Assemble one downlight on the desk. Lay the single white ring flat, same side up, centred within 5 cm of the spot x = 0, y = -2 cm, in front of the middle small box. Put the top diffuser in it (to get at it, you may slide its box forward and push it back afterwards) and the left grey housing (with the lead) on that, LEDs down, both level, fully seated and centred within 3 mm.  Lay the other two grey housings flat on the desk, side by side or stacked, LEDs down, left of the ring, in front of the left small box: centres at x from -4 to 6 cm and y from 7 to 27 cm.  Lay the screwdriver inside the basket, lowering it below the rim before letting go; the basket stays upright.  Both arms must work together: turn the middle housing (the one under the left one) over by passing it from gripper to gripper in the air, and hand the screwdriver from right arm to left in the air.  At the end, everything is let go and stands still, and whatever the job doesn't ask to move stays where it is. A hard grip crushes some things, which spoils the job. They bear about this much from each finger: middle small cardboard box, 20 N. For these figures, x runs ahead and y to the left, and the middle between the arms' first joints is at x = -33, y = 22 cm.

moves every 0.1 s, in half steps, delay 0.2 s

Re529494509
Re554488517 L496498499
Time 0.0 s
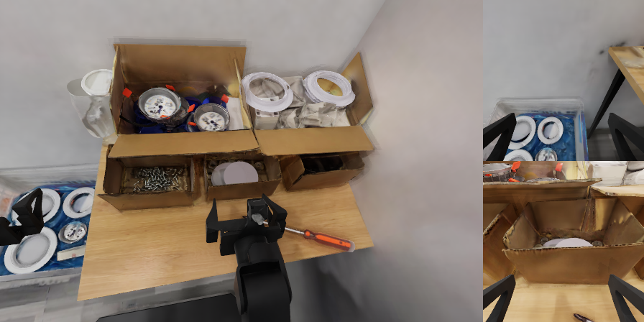C560 R513610292484536592599502516099e544634185 L399621292485535593599501515099e405635176

R490502496501494496500e577480525 L496498499
R490502496501494496500e574478528 L496498499
R488500496500494498500
R488498498500494498500
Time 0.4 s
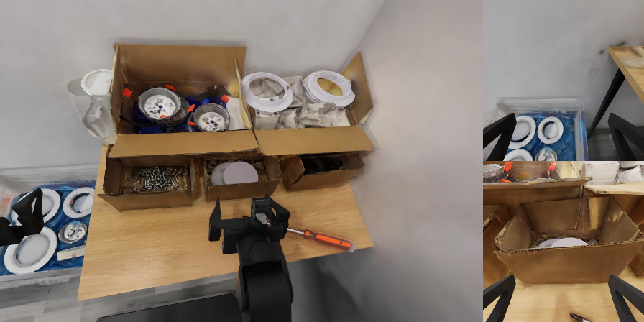C560 R515610292486536592599502514099e552632188 L399621292485535593599501515099e405635176

R494496499
R496496499
R496496499
R496496499
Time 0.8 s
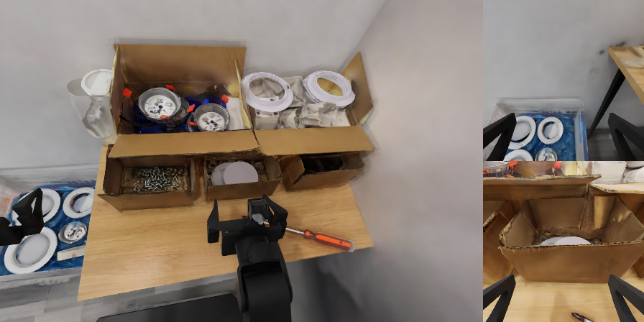C560 R514611292485537592599501516099e556631189 L399621292485535593599501515099e405635176

hold
hold
hold
hold
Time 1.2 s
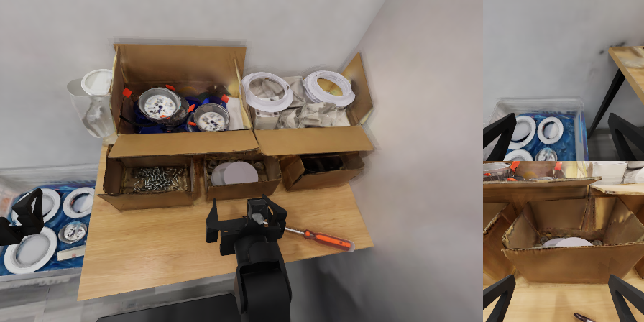C560 R513610292484536592599502516099e556631190 L399621292485535593599501515099e405635176

R530504491497508504488
R560506481494518509488
R581510475492524509494
R558512479493516503500
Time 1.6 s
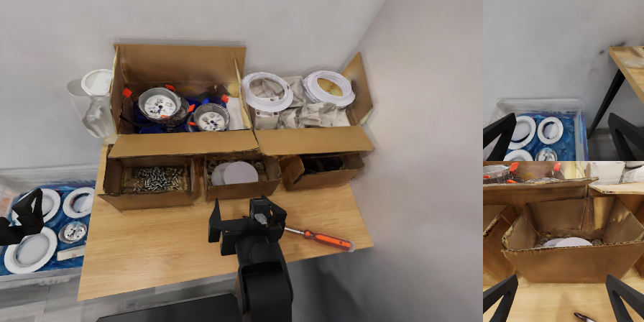C560 R517609291487536592599506512086e556630188 L399621292485535593599501515099e405635176

R556510481493514505489
R568510479492518509488
R588514472491524507493
R558512479493516503500
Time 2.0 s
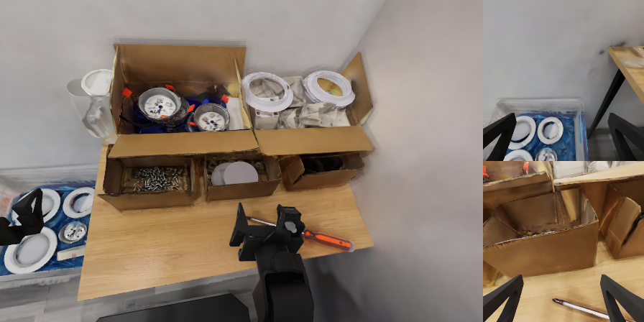C560 R528611288494540592599513501074e558629182 L399621292485535593599501515099e405635176

R556508481493516505489
R568508479492520509489
R583510473491524507494
R582514471491528509492
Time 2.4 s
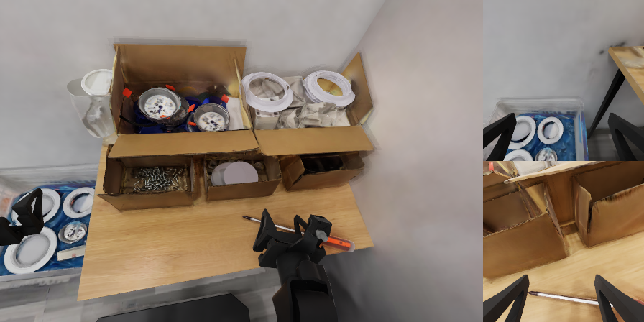C560 R539612284502543590597520488062e559627177 L399621292485535593599501515099e405635176

R577510474492530509492e482500473
R556510477492522509495
R544512479494524511494
R540514480494526509494
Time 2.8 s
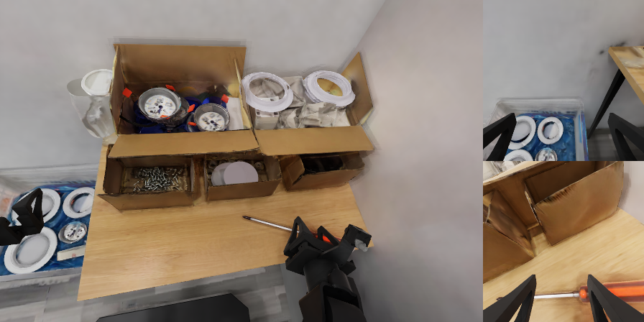C560 R553613281514548587593524472054e559626173 L399621292485535593599501515099e405635176

R537512482497526508500
R524508490497516506500
R520508491497518508500
R524508492497524508500
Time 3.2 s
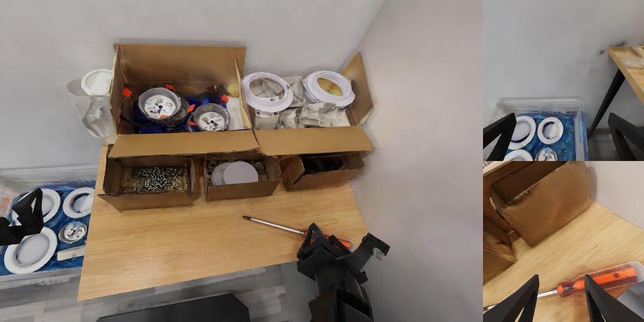C560 R559614278522552583587527460048e556628173 L399621292485535593599501515099e405635176

R517510493499524508500
R513512494499518508500
R509516491496526510500
R511516492494538509500
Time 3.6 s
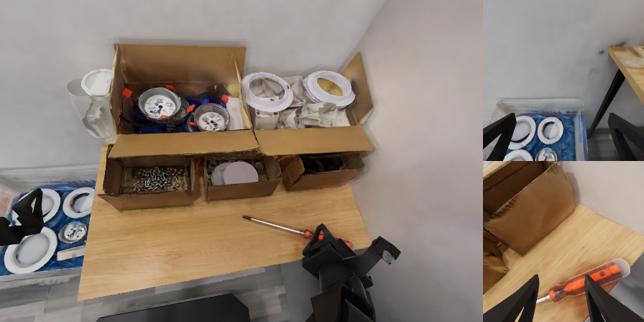C560 R562614277530553579581530449048e550630177 L399621292485535593599501515099e405635176

R493520503498538514500
R489528506496536514500
R489530502494536513500
R489528502494536513500
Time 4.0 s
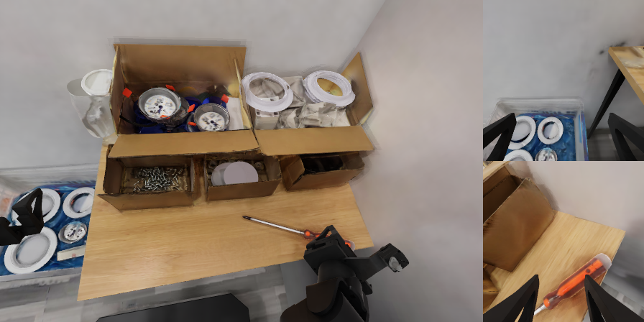C560 R565613275550554568562533429048e538635186 L399621292485535593599501515099e405635176

R485528504494536513500
R487530504494538513500
R489530502494538515500e432498558
R492530501492538515500e440494555
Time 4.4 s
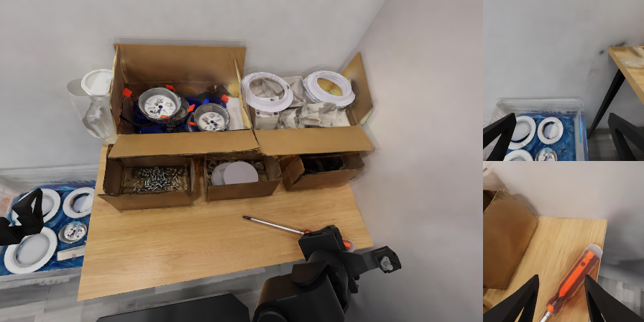C560 R565614275563557553539536415048e524637197 L399621292485535593599501515099e405635176

R495524503493520507500
R489526504495506507500
R493524495493502505500
R495522495493502503500
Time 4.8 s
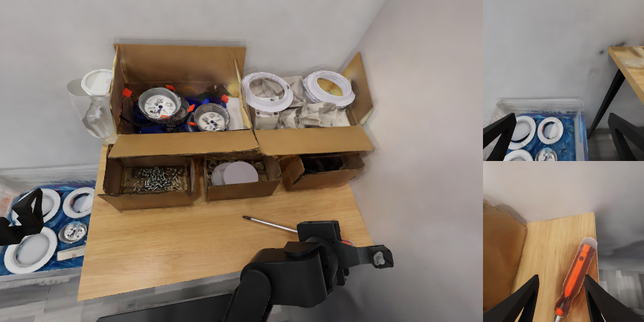C560 R564615276568560542523537410048e516636206 L399621292485535593599501515099e405635176

R495524495493500503500
R495524495493500503500
R495518493493500503500
R497512493
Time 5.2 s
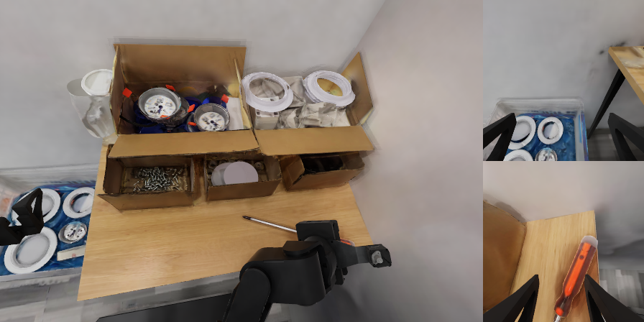C560 R564616276568561542523536410048e516636205 L399621292485535593599501515099e405635176

R501506496
hold
hold
hold
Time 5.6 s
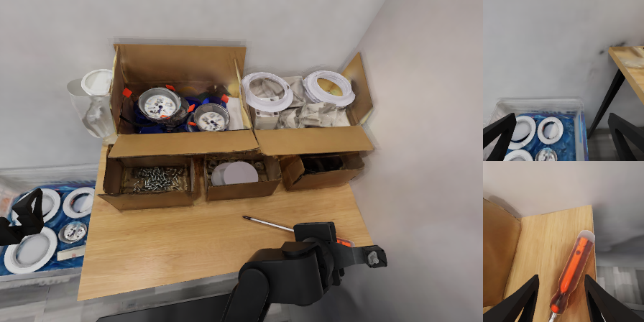C560 R563618275567562540522535409048e515636205 L399621292485535593599501515099e405635176

hold
R497510504498512500500
R493520505498520500500
R481528515497518504500
R485512518500508502500e497498522
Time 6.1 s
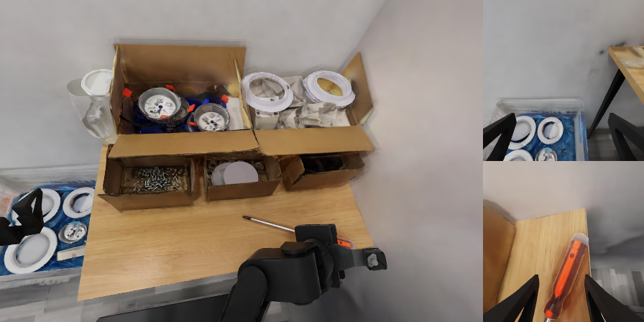C560 R564620274571562534515533407048e513636205 L399621292485535593599501515099e405635176

R494508515e518502511
R500504514503500496500
R504504513
R502508511500500498500
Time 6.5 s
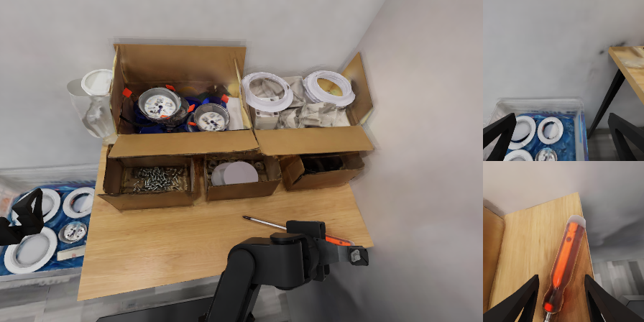C560 R562623275571563529509533406048e511636207 L399621292485535593599501515099e405635176

R502508511
R504506511
R505498509
R505494507
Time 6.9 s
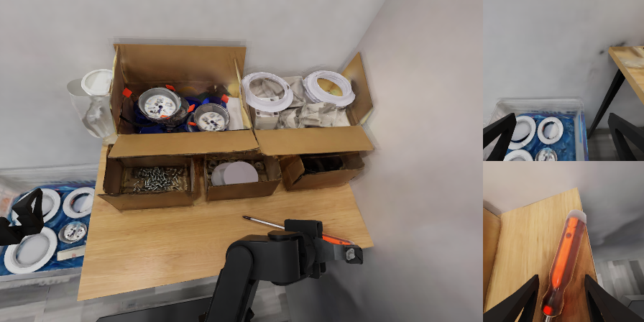C560 R561626276571564529508533406048e512636207 L399621292485535593599501515099e405635176

R505494505
R505494505
R505494505
R503496505
hold
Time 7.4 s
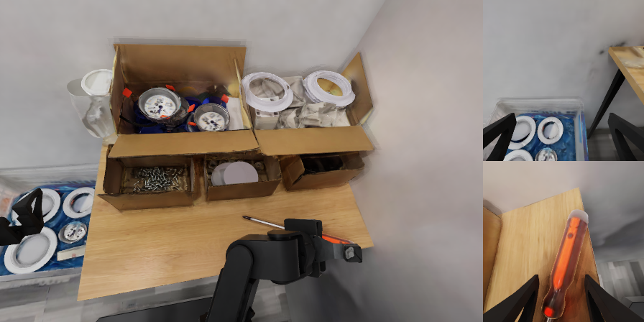C560 R562626276572563529509533406048e513636207 L399621292485535593599501515099e405635176

hold
hold
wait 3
R500500500500502500460
R500500500498502500460
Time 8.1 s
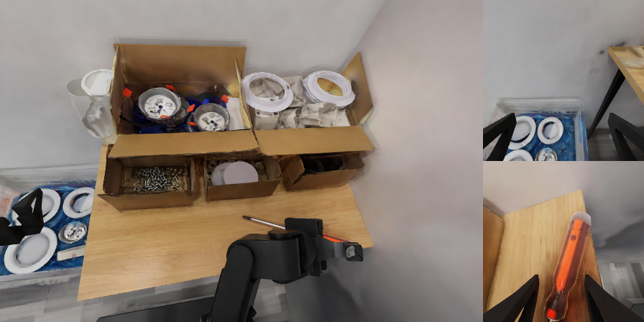C560 R562625277572563530509534406048e513636207 L399621292485535593599501515099e405635176

R500498500498500500466
R498500502500500500479
R498500500502500500479
R500500500500500500479
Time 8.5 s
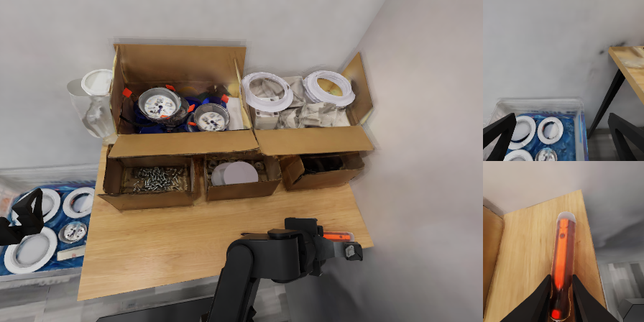C560 R562625277572563529509533406022e513636207 L399621292485535593599501515099e405635176

R494472487503490496490
R490446474508480491490
R495444467512486490490
R491446468512482488490 L524484490499514492492
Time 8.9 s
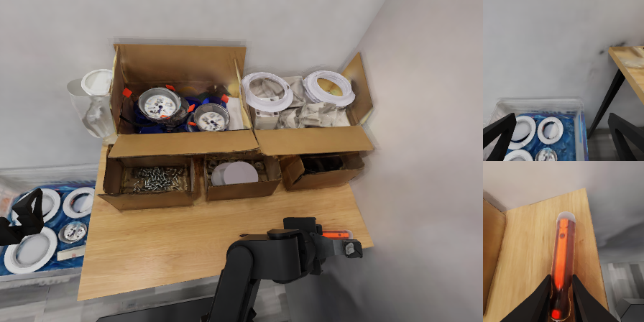C560 R561623276571562534517532407022e514636205 L399621292485535593599501515099e404635176

R486442475514472486490e555504450 L546470477496530485492
R477448478517466484490e581502438 L546452469500534488486
R479456480518468479490 L540450468502532488491
R467466489517466480490 L542452468500530486486
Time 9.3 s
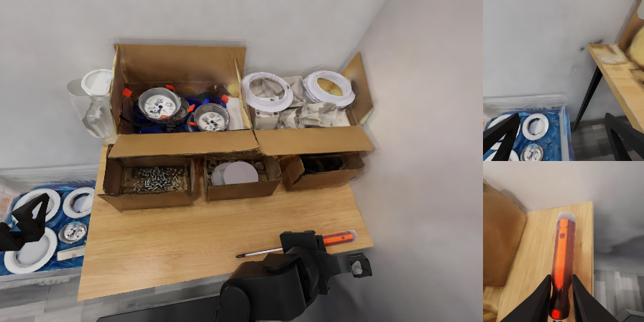C560 R557615271568554550535536413022e522637195 L408618289506538592600491497087e402634175

R463472490515464484490 L540454468498530486492
R465470488515464482490e600480457 L537454470500530486487
R467468489515464482490e601474466 L534452475502530486492
R463470490513462482490 L538450478503530484489
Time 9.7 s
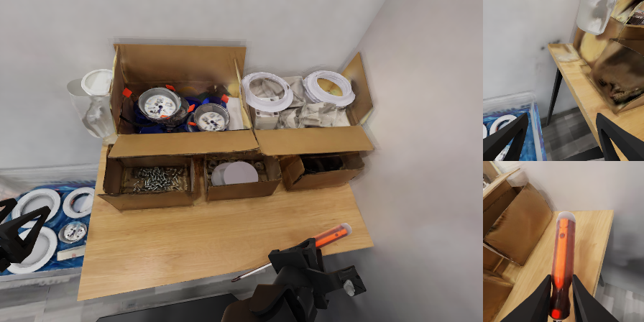C560 R551611270560540569557538428022e539635185 L420611282534538586593477473069e395632174

R463472488515464484490 L540450480503528484494
R461474488514462486490 L545446485505530485492
R463472488513462484490e576460468 L553448484505532485495
R462470486513464484490e562462465 L559452485503532484494
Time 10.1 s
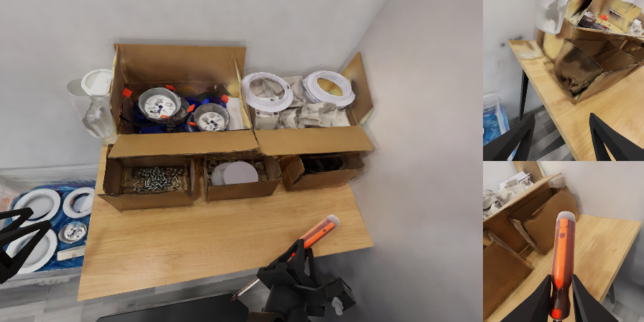C560 R543608270545527585578535448022e556629179 L430604276558533575581463454057e392631175

R462474484514468488490 L572456481503536482500
R451474488514464486490 L578458482503536480500
R447472488514464486490 L577464486501534480500
R465482488509478495490 L554476492502522486500
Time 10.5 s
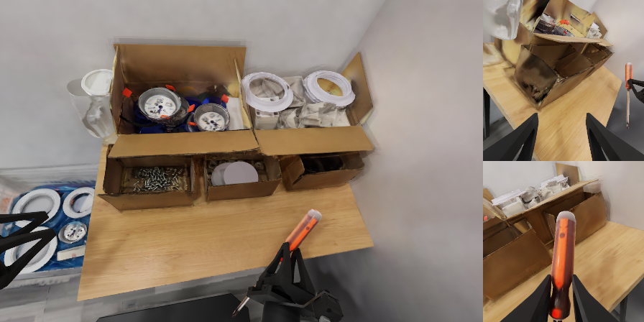C560 R535605268526514596592528471022e568622175 L441597272576524560563453438051e391631180

R459484487509480493490 L554478494500524486500
R439476488514472490490 L565474488499530482500
R453484488509478491490 L555478497502522488500
R457488489508482491490e501498494 L552478494500522486500
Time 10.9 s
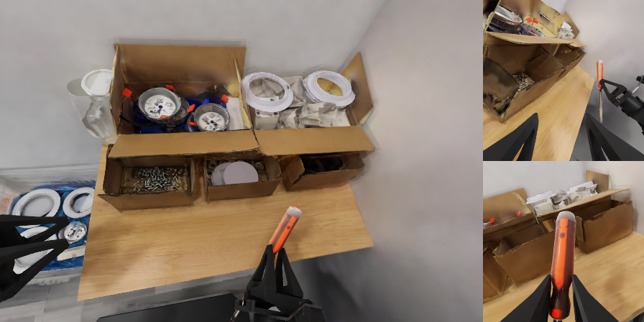C560 R525602267509506599597523490022e573619174 L451592269588514546546446429051e393632184

R441484490512478490490e492506497 L556478489499526484500e504498537
R443494491509480495490 L556476493500524486500e506498539
R441496490509482495490 L554478490502524488500
R431490491511480492490 L554476490501524484500
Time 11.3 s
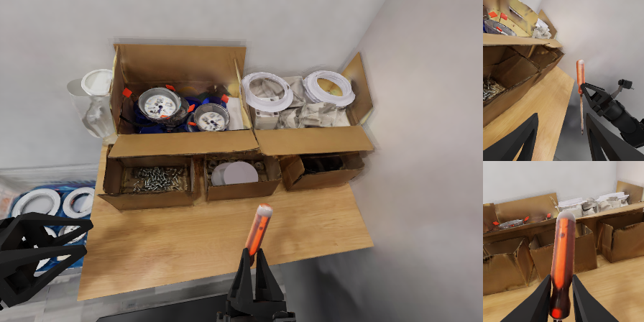C560 R515600265494499600598516506022e574618176 L460589266594505533530441425051e396632189

R424486494513480494490 L560476489499526484500
R424486496513480496490 L539484496501516492500
R424486494513480496490 L520492501502508498500
R428486495513482496490 L510496502e486494514
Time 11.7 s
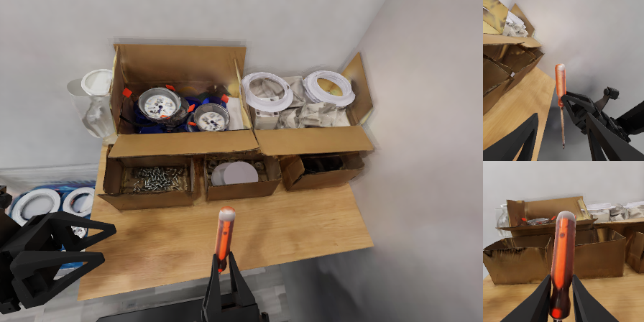C560 R502598264480492598597508521022e571621178 L468585264598496521514439422051e399633193

R452490498508488499490 L510494502e484492514
R460488500506490501490 L508496499
R460488498506490499490 L506496499
R460484498508490499490 L504498499
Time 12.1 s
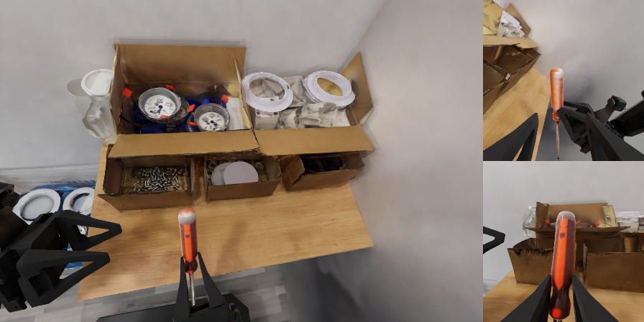C560 R491597263469489595595502531022e568624182 L468585265598495520513439422051e398632195

R466488499508492501490
R474488498506494501490
R476488498506496501490
R478486498506496503490
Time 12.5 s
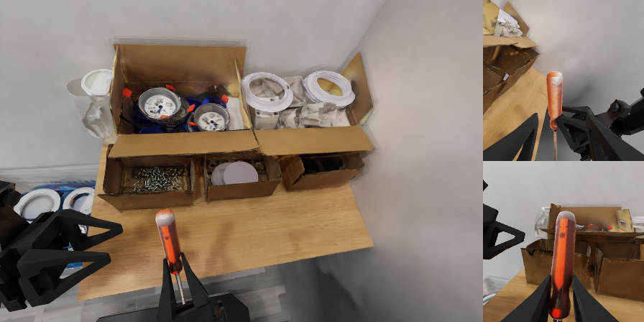C560 R485597262463486592593499537022e566625184 L469585265598496519513440421051e398632196

R478488500506496503490
R480486499506496503490
R480486499506496503490
R486486500
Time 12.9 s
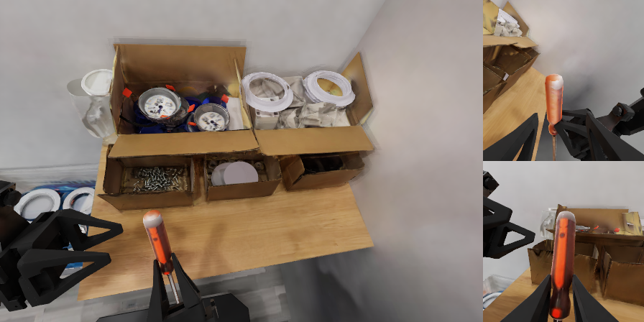C560 R482596262461485591592497539022e565626186 L469585264598496519513440421051e398632196

R492488501
R494488501
R494488499
R494488499
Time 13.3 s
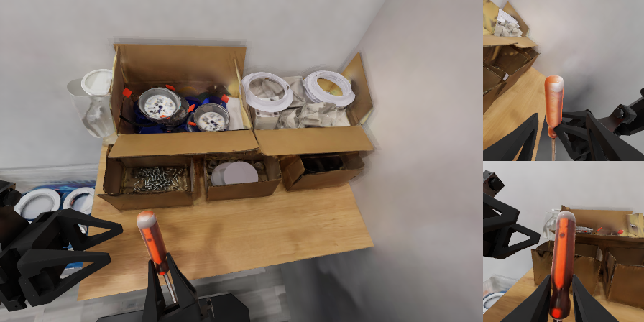C560 R481596262460485590592497540022e564626186 L469585264598496519513440421051e398632196

R494486499
R496490501
R500492500
R500496500
hold
